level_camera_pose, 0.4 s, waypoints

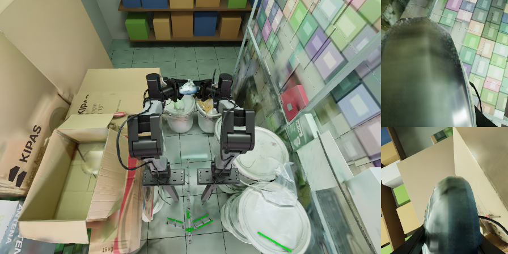R 19 632 601, -80 19 56, -8 91 -41, 37. L -20 622 590, 78 20 59, -1 -94 33, 44. Camera 994, 1 87 49, 100 -1 0
R505658400420519556492591459037 L495655397578520559499406533044

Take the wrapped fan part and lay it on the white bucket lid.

R505658400419519556493591460000 L493655396578520559499406533070
